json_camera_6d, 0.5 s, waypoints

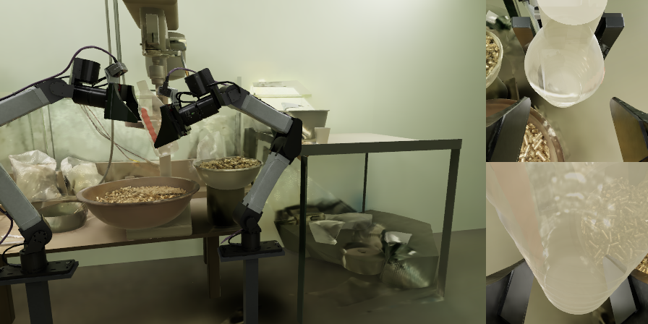R -241 -62 959, -92 39 11, 3 -19 98, 73. L -301 -130 949, 98 18 -4, -7 16 -98, 87. Camera 474, -1 -98 -18
{"right": {"position": [-0.241, -0.062, 0.959], "rotation": [-0.402, -0.900, -0.166, 0.031, -0.194, 0.981], "gripper": 0.073}, "left": {"position": [-0.301, -0.130, 0.949], "rotation": [0.166, -0.971, -0.174, -0.071, 0.164, -0.984], "gripper": 0.087}}

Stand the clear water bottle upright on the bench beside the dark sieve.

{"right": {"position": [-0.241, -0.062, 0.959], "rotation": [-0.402, -0.900, -0.166, 0.031, -0.194, 0.981], "gripper": 0.033}, "left": {"position": [-0.270, -0.144, 0.954], "rotation": [0.130, -0.966, -0.223, -0.012, 0.224, -0.975], "gripper": 0.087}}
